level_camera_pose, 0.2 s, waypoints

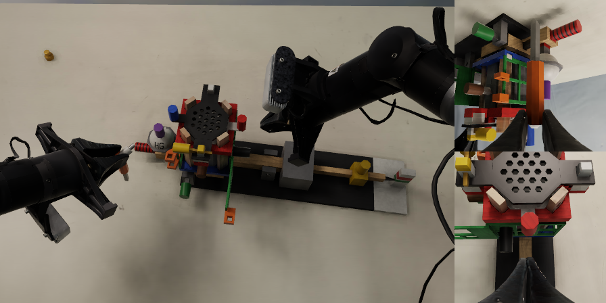R 69 534 310, -57 81 10, 17 -1 99, 0. L -159 551 263, 60 58 55, -67 -2 75, 13. Camera 705, 1 90 44, 100 -1 0
R517633328443581510517499599000 L460638316560558555433498575013

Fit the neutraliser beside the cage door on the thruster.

R518634326443582508515501599000 L460638316560558555433498575000
